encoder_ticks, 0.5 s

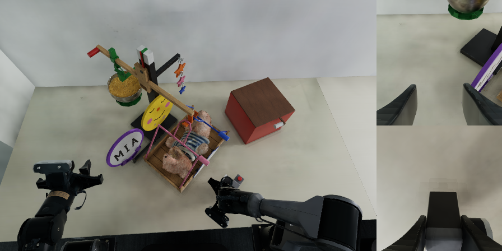R joints 64 84 -31 -27 47 -56, 152 -170 71, 25 -21 -94, 69 72 3, 30. L joints 0 32 -32 0 36 -1, 226 296 272, 83 1 -56, 0 -100 -1, 40. Camera -3 4 895, 48 -5 -88, -7 -100 2
2775,3000,1691,1740,2580,1411,30,2045,2407,1687,2050,2454,2042,40

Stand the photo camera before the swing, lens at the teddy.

2773,3004,1691,1739,2583,1403,0,2045,2407,1687,2050,2454,2042,40
